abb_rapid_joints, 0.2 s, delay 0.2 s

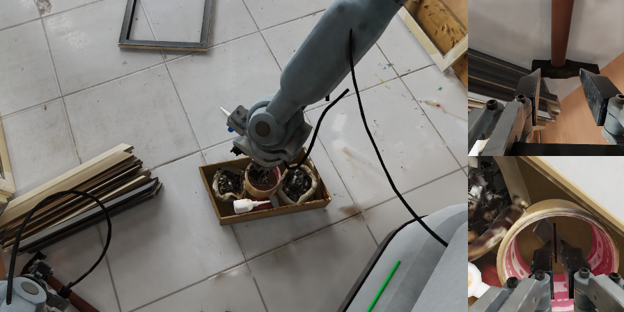R joints 1 68 -99 77 146 -8 38, 342 -117 24, -1 1 -100, -2 -100 -1, 10. L joints -1 -53 96 -53 56 -7 13, 582 365 59, 44 3 -90, -8 100 0, 36. Camera 219 147 864, 23 -30 -93, -78 -62 0
T_ROB_R: MoveAbsJ [0.9,67.8,-98.9,77.3,145.7,-8.1,37.7], vmax, fine, tool0;
T_ROB_R: g_MoveTo 9.9;
T_ROB_L: MoveAbsJ [-1.3,-53.2,95.8,-53.4,56.2,-7.1,12.9], vmax, fine, tool0;
T_ROB_L: g_MoveTo 36.3;

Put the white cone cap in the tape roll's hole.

T_ROB_R: MoveAbsJ [1.6,67.3,-98.8,78.5,145.8,-8.0,38.2], vmax, fine, tool0;
T_ROB_R: g_MoveTo 11.6;
